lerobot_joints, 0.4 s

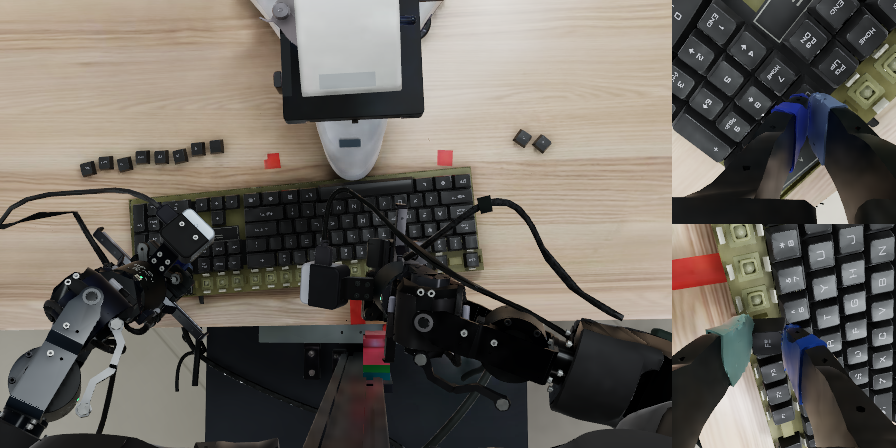R joints 13 31 -69 108 8 13 -60, 152 -23 62, 21 20 -96, 98 -9 19, 16. L joints 19 -50 17 102 -25 -17 44, 154 211 40, 19 -19 -96, -71 -70 -1, 0. Camera 147 -7 853, 7 4 -100, -1 -100 -4
{"right_j1.pos": 12.8, "right_j2.pos": 31.3, "right_j3.pos": -69.3, "right_j4.pos": 107.9, "right_j5.pos": 7.6, "right_j6.pos": 12.8, "right_j7.pos": -59.5, "right_grip.pos": 16, "left_j1.pos": 19.1, "left_j2.pos": -49.9, "left_j3.pos": 17.3, "left_j4.pos": 102.0, "left_j5.pos": -25.4, "left_j6.pos": -17.2, "left_j7.pos": 43.6, "left_grip.pos": 0}

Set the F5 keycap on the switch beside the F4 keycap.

{"right_j1.pos": 14.7, "right_j2.pos": 28.2, "right_j3.pos": -69.2, "right_j4.pos": 104.4, "right_j5.pos": 10.7, "right_j6.pos": 17.4, "right_j7.pos": -61.4, "right_grip.pos": 11, "left_j1.pos": 19.1, "left_j2.pos": -49.9, "left_j3.pos": 17.3, "left_j4.pos": 102.0, "left_j5.pos": -25.4, "left_j6.pos": -17.2, "left_j7.pos": 43.6, "left_grip.pos": 0}
